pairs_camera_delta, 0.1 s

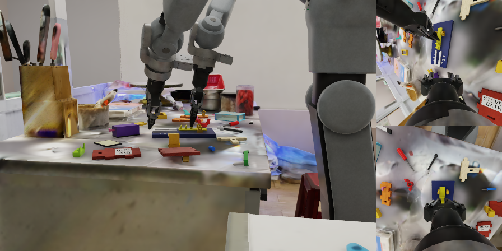R 13 -7 1162, -18 97 17, 6 18 -98, 15. L -120 -16 1095, -20 71 67, 15 70 -70, 57. Camera 236, 0 -98 -18

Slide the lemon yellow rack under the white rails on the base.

R: position x=-2 y=+1 z=-1 rotation rx=-0.4 ry=+0.0 rz=+0.1 grip=-4 | L: rotation rx=+0.0 ry=+0.0 rz=+0.1 grip=+1
